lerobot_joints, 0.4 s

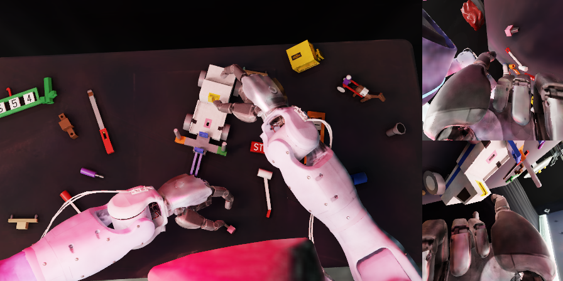R joints 26 -20 60 90 -123 6 -18, 528 -39 117, 34 63 -70, -92 38 -10, 55, tips -58 -56 201, -54 -122 203, -28 -75 101, -8 -76 93, 11 -84 84. L joints 55 -52 -3 108 -89 -3 6, 243 -6 81, -47 -61 -64, 86 -47 -18, 30, tips -49 76 196, -47 114 194, -28 79 96, -7 80 91, 12 87 82. Camera 240 24 946, 20 -2 -98, -11 -99 0
{"right_j1.pos": 26.2, "right_j2.pos": -19.7, "right_j3.pos": 59.9, "right_j4.pos": 89.6, "right_j5.pos": -123.4, "right_j6.pos": 5.5, "right_j7.pos": -17.8, "right_grip.pos": 58, "right_thumb_x.pos": -57.8, "right_thumb_y.pos": -56.5, "right_thumb_z.pos": 201.2, "right_index_x.pos": -54.1, "right_index_y.pos": -122.2, "right_index_z.pos": 202.5, "right_middle_x.pos": -28.2, "right_middle_y.pos": -74.6, "right_middle_z.pos": 100.9, "right_ring_x.pos": -8.3, "right_ring_y.pos": -75.7, "right_ring_z.pos": 92.6, "right_little_x.pos": 11.3, "right_little_y.pos": -83.9, "right_little_z.pos": 83.7, "left_j1.pos": 55.1, "left_j2.pos": -52.3, "left_j3.pos": -2.7, "left_j4.pos": 107.6, "left_j5.pos": -89.2, "left_j6.pos": -3.3, "left_j7.pos": 6.4, "left_grip.pos": 30, "left_thumb_x.pos": -48.6, "left_thumb_y.pos": 75.6, "left_thumb_z.pos": 195.5, "left_index_x.pos": -46.6, "left_index_y.pos": 114.0, "left_index_z.pos": 194.3, "left_middle_x.pos": -27.7, "left_middle_y.pos": 78.8, "left_middle_z.pos": 96.5, "left_ring_x.pos": -6.9, "left_ring_y.pos": 80.2, "left_ring_z.pos": 90.7, "left_little_x.pos": 12.4, "left_little_y.pos": 86.7, "left_little_z.pos": 82.2}

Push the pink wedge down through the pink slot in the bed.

{"right_j1.pos": 26.2, "right_j2.pos": -19.7, "right_j3.pos": 59.9, "right_j4.pos": 89.6, "right_j5.pos": -123.4, "right_j6.pos": 5.5, "right_j7.pos": -17.8, "right_grip.pos": 60, "right_thumb_x.pos": -57.7, "right_thumb_y.pos": -56.7, "right_thumb_z.pos": 201.2, "right_index_x.pos": -53.9, "right_index_y.pos": -121.9, "right_index_z.pos": 202.5, "right_middle_x.pos": -28.2, "right_middle_y.pos": -74.6, "right_middle_z.pos": 100.9, "right_ring_x.pos": -8.3, "right_ring_y.pos": -75.7, "right_ring_z.pos": 92.6, "right_little_x.pos": 11.3, "right_little_y.pos": -83.9, "right_little_z.pos": 83.7, "left_j1.pos": 57.0, "left_j2.pos": -51.3, "left_j3.pos": -4.8, "left_j4.pos": 108.9, "left_j5.pos": -97.6, "left_j6.pos": -2.6, "left_j7.pos": 5.7, "left_grip.pos": 33, "left_thumb_x.pos": -48.2, "left_thumb_y.pos": 76.4, "left_thumb_z.pos": 195.3, "left_index_x.pos": -46.4, "left_index_y.pos": 113.3, "left_index_z.pos": 194.1, "left_middle_x.pos": -27.8, "left_middle_y.pos": 78.9, "left_middle_z.pos": 96.4, "left_ring_x.pos": -6.9, "left_ring_y.pos": 80.1, "left_ring_z.pos": 90.8, "left_little_x.pos": 12.4, "left_little_y.pos": 86.7, "left_little_z.pos": 82.2}
